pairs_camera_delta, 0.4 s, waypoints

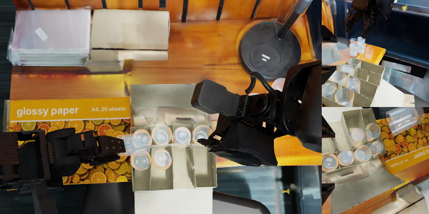R 101 39 823, -46 12 88, 27 -92 27, 69. L -91 88 783, 88 -2 48, -42 45 79, 38. Camera 990, 0 -23 -97

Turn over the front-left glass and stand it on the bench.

R: position x=-60 y=+5 z=-22 rotation rx=+5.0 ry=-24.8 rz=-1.2 grip=-1 | L: position x=-30 y=-34 z=+8 rotation rx=+10.5 ry=+23.5 rz=+5.5 grip=-13
